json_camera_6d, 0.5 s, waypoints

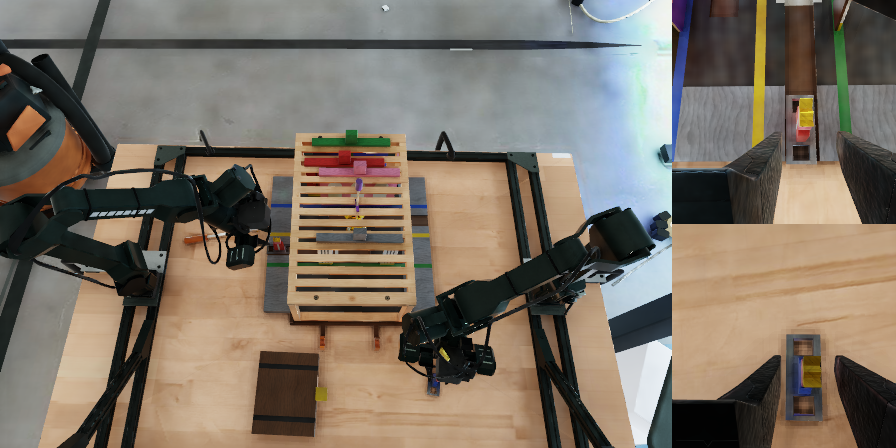R 212 318 953, -8 85 51, -99 -14 8, 30. L -159 29 1031, 55 35 76, -1 91 -41, 29. Camera 1047, 0 -41 -91
{"right": {"position": [0.212, 0.318, 0.953], "rotation": [-0.140, 0.499, -0.855, -0.987, -0.143, 0.078], "gripper": 0.030}, "left": {"position": [-0.159, 0.029, 1.031], "rotation": [0.837, -0.223, -0.501, -0.005, 0.910, -0.415], "gripper": 0.029}}

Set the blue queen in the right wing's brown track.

{"right": {"position": [0.212, 0.318, 0.954], "rotation": [-0.140, 0.501, -0.854, -0.986, -0.152, 0.072], "gripper": 0.000}, "left": {"position": [-0.159, 0.029, 1.031], "rotation": [0.837, -0.223, -0.499, -0.005, 0.910, -0.415], "gripper": 0.030}}
